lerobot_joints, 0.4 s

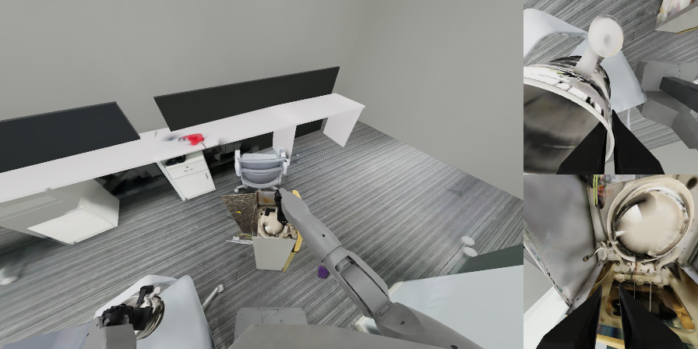R joints -25 -7 35 65 75 -34 98, 545 -67 865, -21 -11 -97, 97 -13 -20, 26. L joints -29 5 41 -95 -48 47 68, 144 556 795, 4 -2 -100, 2 -100 2, 7. Torso joints -91. Base. Camera 159 59 1684, 69 0 -73, 0 -100 0
{"right_j1.pos": -24.8, "right_j2.pos": -7.2, "right_j3.pos": 34.7, "right_j4.pos": 65.0, "right_j5.pos": 75.3, "right_j6.pos": -34.3, "right_j7.pos": 97.9, "right_grip.pos": 29, "left_j1.pos": -29.2, "left_j2.pos": 5.0, "left_j3.pos": 40.8, "left_j4.pos": -94.6, "left_j5.pos": -48.4, "left_j6.pos": 46.7, "left_j7.pos": 67.9, "left_grip.pos": 7, "t1.pos": -91.0, "forward.pos": 0.0, "left.pos": 0.0, "turn_left.pos": 0.0}

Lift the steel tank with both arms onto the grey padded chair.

{"right_j1.pos": -24.9, "right_j2.pos": -7.3, "right_j3.pos": 34.5, "right_j4.pos": 65.0, "right_j5.pos": 75.3, "right_j6.pos": -34.3, "right_j7.pos": 97.9, "right_grip.pos": 28, "left_j1.pos": -21.4, "left_j2.pos": -0.7, "left_j3.pos": 55.2, "left_j4.pos": -73.0, "left_j5.pos": -44.4, "left_j6.pos": 41.7, "left_j7.pos": 54.7, "left_grip.pos": 0, "t1.pos": -91.0, "forward.pos": 0.0, "left.pos": 0.1, "turn_left.pos": 0.4}
